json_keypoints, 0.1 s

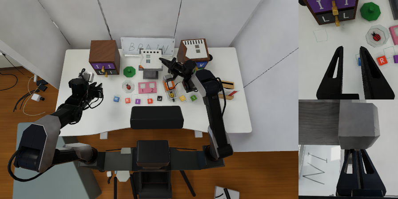R 511 -70 149, 57 82 1, -1 0 100, 5. L 329 265 223, 75 -17 -64, -21 -98 0, 28. Camera -10 8 983, 32 0 -95, -2 -100 0
{"right": {"points": [443.2, -169.5, 148.0, 511.1, -70.4, 136.0, 510.9, -70.5, 161.4]}, "left": {"points": [238.7, 284.6, 299.0, 323.8, 241.3, 222.6, 334.0, 287.7, 222.5]}}

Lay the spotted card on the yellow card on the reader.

{"right": {"points": [443.2, -169.5, 147.8, 511.1, -70.4, 138.6, 511.0, -70.5, 158.6]}, "left": {"points": [238.7, 284.6, 298.9, 323.6, 241.0, 222.3, 334.0, 288.1, 222.2]}}
